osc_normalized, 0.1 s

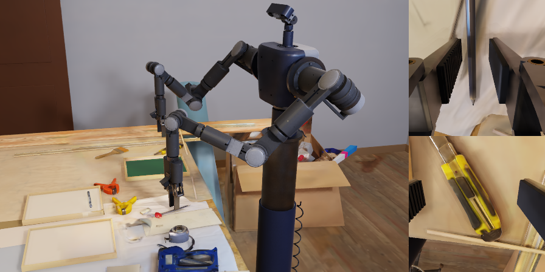R 458 -411 95, -1 2 -100, 0 -100 -2, 74. L 576 203 29, -1 -2 -100, 30 -95 2, 25. Camera 992 1673 868, -32 -88 -34, -94 35 0

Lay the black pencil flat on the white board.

[0.000, 0.000, 0.000, 0.000, 0.000, 0.000, -0.98, 0.000, 0.001, -0.009, 0.000, 0.000, 0.000, 0.28]
